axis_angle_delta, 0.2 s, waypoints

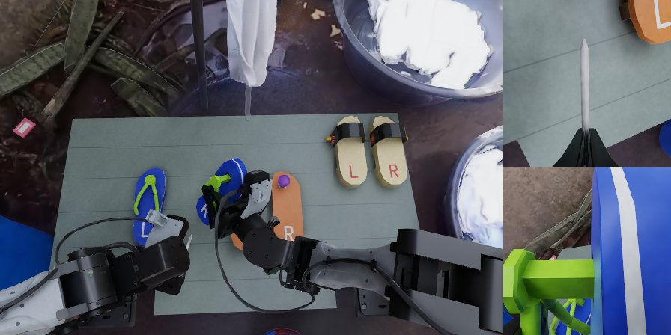R 217 51 261, 78 58 -21, 39 -73 -57, 49. L 77 135 197, 13 -30 -94, -26 -93 26, 4. Camera 55 3 883, 31 -3 -95, -3 -100 2

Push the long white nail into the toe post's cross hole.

right position: -0.7 2.4 0.8; rotation: -0.50 -0.43 0.76 23.5; gripper: 0.8
left position: -0.1 -1.0 1.5; rotation: -0.82 0.19 -0.55 3.8; gripper: 0.0
